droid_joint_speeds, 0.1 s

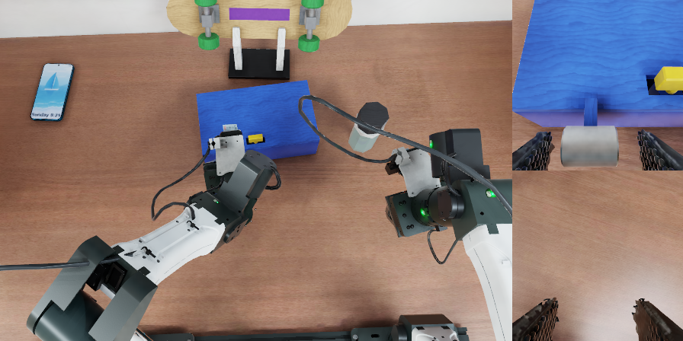R joints 0 66 60 -70 -5 -15, 223 -237 173, 25 7 -97, 26 -96 0, 47. L joints -39 97 47 -1 -33 -33, 362 71 85, 76 7 -65, 10 -99 1, 56. Camera 23 20 891, 37 0 -93, -3 -100 -1

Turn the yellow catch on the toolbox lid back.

[0.00, 0.00, 0.00, 0.00, 0.00, 0.00, 0.48, 0.01, 0.00, 0.01, 0.00, 0.00, 0.01, 0.39]
